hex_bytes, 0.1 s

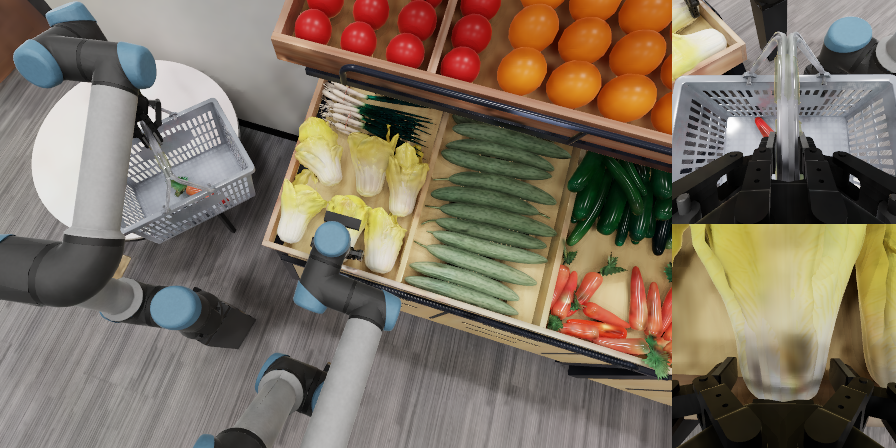R 6 1059 286, 5 99 17, 96 0 -28, 81. L -451 829 507, 25 87 -43, -87 -1 -50, 18. Camera 1331, 0 94 33, 100 0 0

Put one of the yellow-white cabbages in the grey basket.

80280280B8008008000C0800800800800800800FF1
